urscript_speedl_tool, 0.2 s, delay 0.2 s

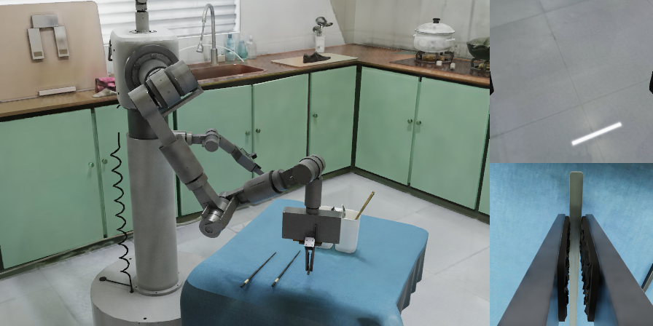R 191 859 1470, -1 100 -3, -98 0 21, 5. L 77 948 2474, 71 66 24, 29 4 -96, 94. Base. Camera 930, 0 34 94, 100 0 0

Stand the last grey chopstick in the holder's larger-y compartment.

speedl(in_tool([-0.068, -0.019, -0.113, 0.08, 0.39, -0.61]), a=5) # right
rq_move(255) # right
speedl(in_tool([0.000, 0.000, 0.000, 0.00, 0.00, 0.00]), a=5) # left
rq_move(1) # left
set_base([0.000, 0.000, 0.00])
